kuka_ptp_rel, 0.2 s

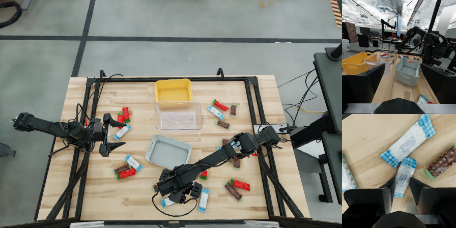R joints 25 140 118 -63 -4 -41, -217 -24 13, -9 4 -99, 41 91 0, 29. L joints -14 7 1 3 -17 -7, -13 220 183, 4 -100 -4, -99 -4 10, 80. Camera -295 7 1033, 40 1 -91, -1 -100 -1

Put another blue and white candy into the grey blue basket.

R: PTP_REL {A1 0.29, A2 -1.62, A3 0.90, A4 -2.05, A5 0.21, A6 2.32}
R: GRIP(8.7)
